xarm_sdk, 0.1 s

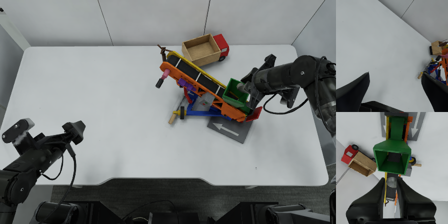R 346 -204 249, 35 36 -86, -89 42 -19, 18. L 197 271 258, 69 -11 -72, 34 -82 45, 90. Camera 2 -3 847, 40 2 -92, 1 -100 -2
right.set_servo_cartesian([346.2, -204.3, 249.1, -167.5, 27.7, -109.5])
right.set_gripper_position(156)
left.set_servo_cartesian([196.6, 271.2, 257.6, 147.6, -32.0, 41.4])
left.set_gripper_position(764)

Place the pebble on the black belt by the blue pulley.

right.set_servo_cartesian([353.6, -207.3, 218.4, -171.2, 27.5, -113.4])
right.set_gripper_position(0)
left.set_servo_cartesian([196.4, 271.2, 257.3, 147.6, -32.0, 41.4])
left.set_gripper_position(766)
